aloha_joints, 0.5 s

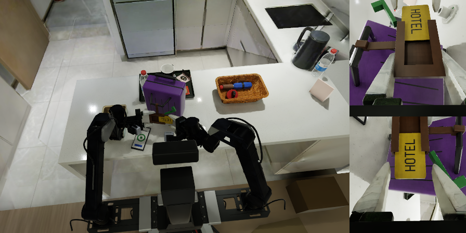R joints 43 122 -41 -63 -7 -75, 385 0 161, 76 56 -34, 42 -2 91, 56. L joints -11 141 -60 -70 -73 81, 425 91 144, 10 -99 -6, -41 1 -91, 58. Camera -155 9 1018, 55 -3 -83, -9 -100 -2
[-0.192, 2.468, -1.045, -1.214, -1.272, 1.405, 0.59, 0.755, 2.136, -0.714, -1.104, -0.119, -1.300, 0.56]

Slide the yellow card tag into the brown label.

[-0.192, 2.468, -1.045, -1.214, -1.272, 1.405, 0.17, 0.709, 2.084, -0.584, -1.193, -0.078, -1.323, 0.56]
